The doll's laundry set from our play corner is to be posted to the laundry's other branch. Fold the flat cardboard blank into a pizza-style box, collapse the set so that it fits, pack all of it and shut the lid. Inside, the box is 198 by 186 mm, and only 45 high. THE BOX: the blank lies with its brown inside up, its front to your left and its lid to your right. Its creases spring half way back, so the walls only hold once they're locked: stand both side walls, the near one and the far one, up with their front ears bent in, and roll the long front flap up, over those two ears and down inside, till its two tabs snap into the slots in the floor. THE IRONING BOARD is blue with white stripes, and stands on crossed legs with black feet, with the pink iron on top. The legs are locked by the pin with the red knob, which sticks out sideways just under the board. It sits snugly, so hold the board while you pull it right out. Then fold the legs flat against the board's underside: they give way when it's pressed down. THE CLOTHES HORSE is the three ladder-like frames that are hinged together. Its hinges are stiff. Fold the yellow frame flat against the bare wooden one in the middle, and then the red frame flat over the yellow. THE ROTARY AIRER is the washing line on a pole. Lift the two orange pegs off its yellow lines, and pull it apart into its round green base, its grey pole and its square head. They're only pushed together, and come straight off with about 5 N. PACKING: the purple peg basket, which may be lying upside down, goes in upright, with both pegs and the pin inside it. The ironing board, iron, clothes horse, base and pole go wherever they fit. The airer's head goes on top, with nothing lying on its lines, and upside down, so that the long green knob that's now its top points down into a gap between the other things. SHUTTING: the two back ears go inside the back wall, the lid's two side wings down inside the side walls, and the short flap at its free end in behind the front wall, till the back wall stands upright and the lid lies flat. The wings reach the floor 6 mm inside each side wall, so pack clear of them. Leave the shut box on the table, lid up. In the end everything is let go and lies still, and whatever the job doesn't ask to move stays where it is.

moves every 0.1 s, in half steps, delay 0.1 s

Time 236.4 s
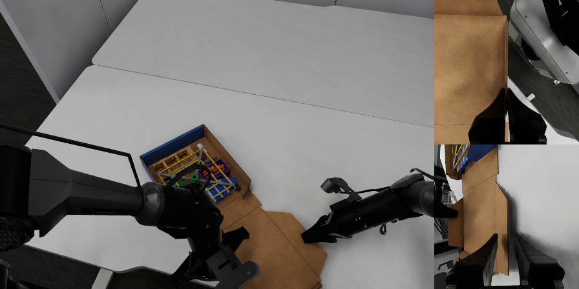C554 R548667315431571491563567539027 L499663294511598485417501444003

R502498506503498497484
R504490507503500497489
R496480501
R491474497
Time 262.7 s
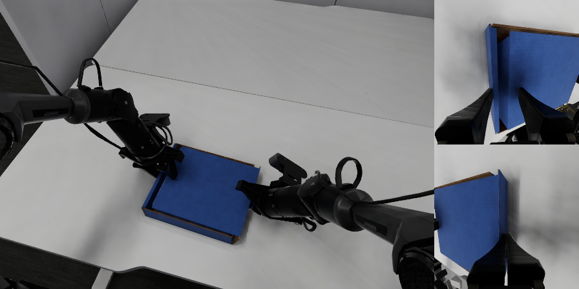C554 R519662332459585534582551473000 L468657350532594488589466470044

R477498499497498503500 L514506490
R475498499 L515508487495504497500
R472496498497496503500 L518510484495504497500
R470494497497494505500 L521510481493504498500
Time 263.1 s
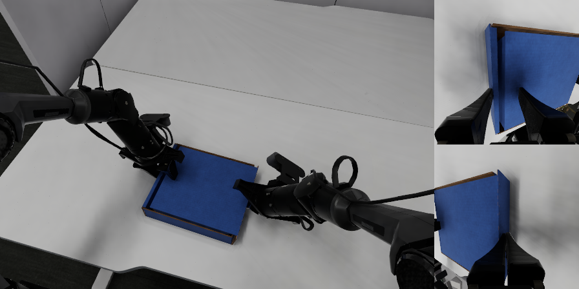C554 R518662333459585534582550472000 L468658350532594488589466470044

R470494497497494505500 L523508479493504498500
R467494495497494505500 L524506476493504496500
R469494495497494505500 L525506478494504495500
R471494494497494505500 L523506479494504495500
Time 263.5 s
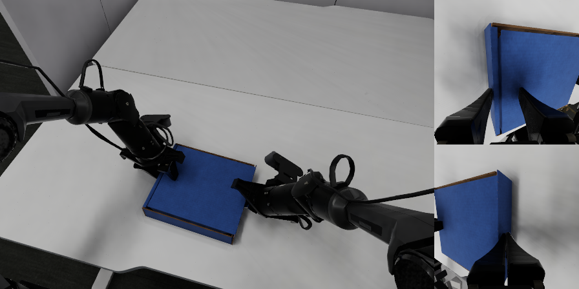C554 R517661333459585534582550473000 L469658350532594488589466470044

R473494493497494505500 L523506479493504498500
R473494493495494506500 L523506479493504498500
R473496493495494506500 L523506479493504498500
R475496495497496505500 L523506480495504497500
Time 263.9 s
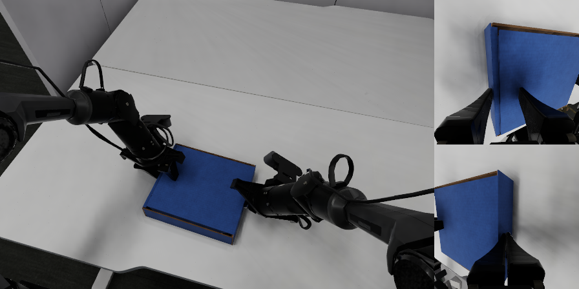C554 R516661333459585534582550473000 L469658350532594488589465470044

R475496495498496507500 L523506480495504497500
R475494495498496507500 L523506479493504498500
R475494493498496507500 L523506479493504498500
R475496493497496505500 L523506479493504498500
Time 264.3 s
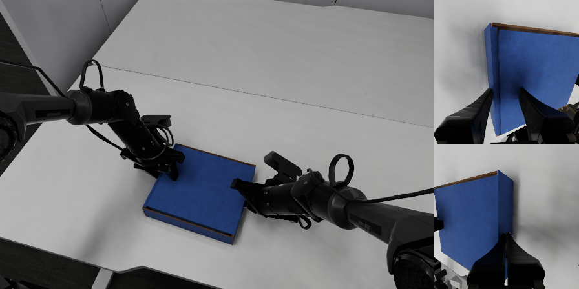C554 R516661333459585534582550473000 L469658350532594488589465470044

R475496495497496505500 L523506480495504497500
R475496495495496506500 L523506480495504497500
R475494495497496505500 L523506480493504498500
R488498495497498503500 L512500486495502497500
R503502495499500502500 L503492495498502499500
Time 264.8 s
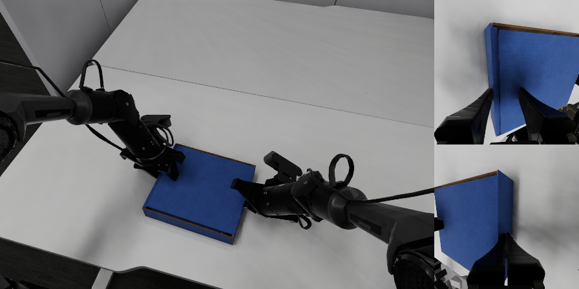C554 R516661333459585534582550473000 L469658350532594488589465470044

R513504496498502501500 L492488502500500500500
R524508495499502498500 L483482507502500501500
R527502494499502498514 L465460515511496501500
R528496490498502499507 L447442520521494500500
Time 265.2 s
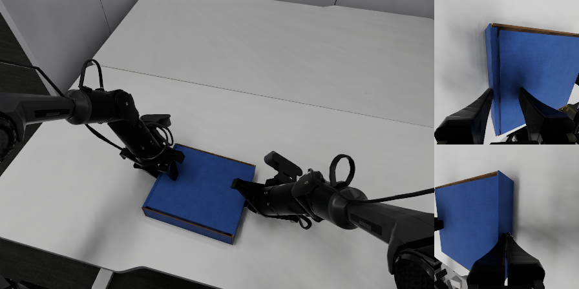C554 R517661333459585534582551474002 L468657350533594489589466469044

R528494490 L433432522526494503500
R521498487 L449452517520496503500
R543468477496502499517 L438440525528494502500
R567434467496502499517 L420422532536490502500
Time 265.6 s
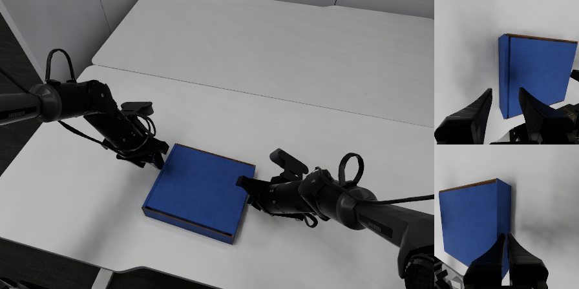C554 R519658333459584535582551473008 L460648352533594500590468469044

R570430469495502497527 L435436528530492503500
R556452471493502498520 L462462520520498503500
R541472475493500498510 L482488510509500503500
R532480482 L489496505
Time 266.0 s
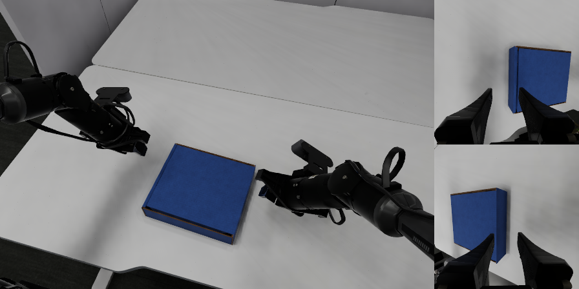C554 R527648330459584536582551473038 L453640355533594513591472470044

R528482488 L492494507
R524486491 L492492507
R522490491 L493494506
R522492491 L495496506
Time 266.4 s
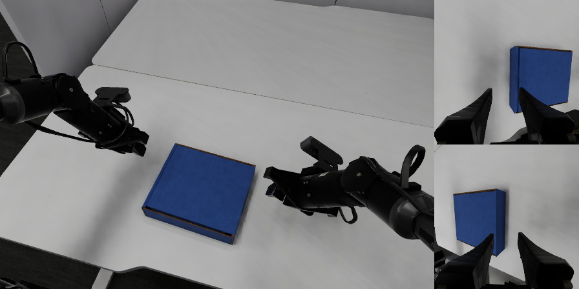C554 R531643329459584535582551473039 L452640355532594514591474469044

R522492491 L497498503
R521490492
R519494492
R515500494
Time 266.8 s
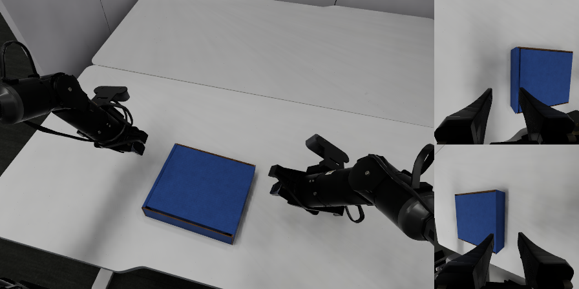C554 R532641328459584534582551474039 L451639356532594515591474469044

R513504494
R511506495
R511504495
R511504495
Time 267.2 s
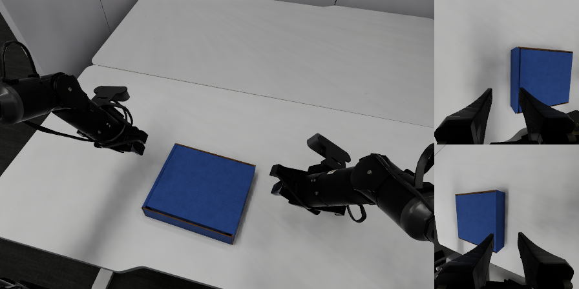C554 R533640328459584534582551473039 L451639356532594515591474469044

R509506495
R505504496
R503504495
R501504496
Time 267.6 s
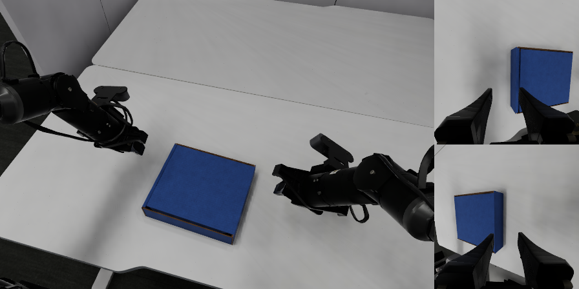C554 R534641328460585534582550472039 L451639356532594515591474469044

R499504496
hold
hold
hold
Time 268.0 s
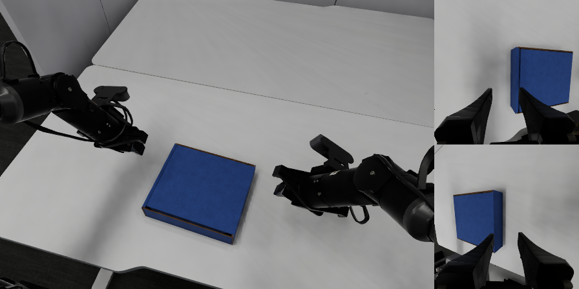C554 R534641328460585534582550472039 L451639356532594515591474469044

hold
hold
hold
hold
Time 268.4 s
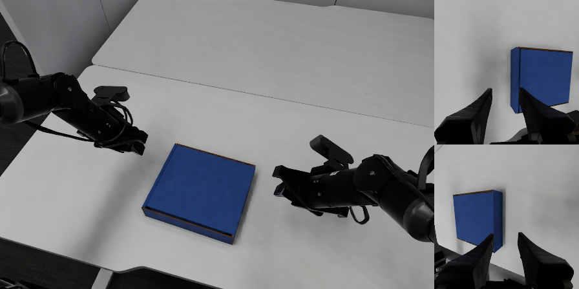C554 R534641327460585534582550472039 L451639356532594515591474469044

hold
hold
hold
hold
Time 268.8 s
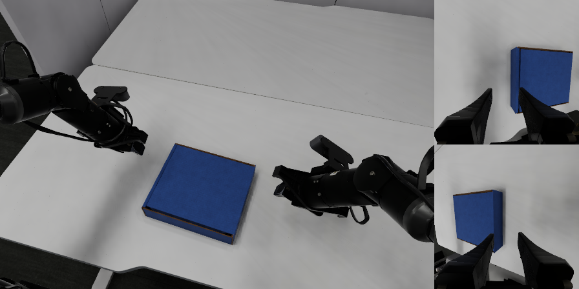C554 R534641327460585534582550472039 L451639356532594515591474469044

hold
hold
hold
hold
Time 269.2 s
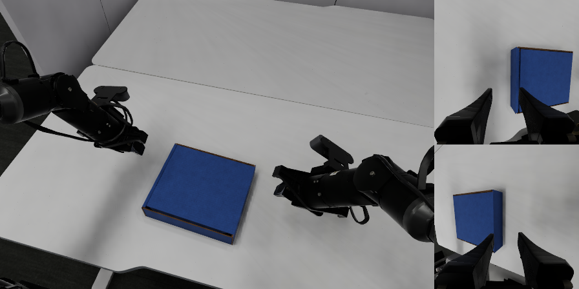C554 R534641327460585534582550472039 L451639356532594515591474469044

done
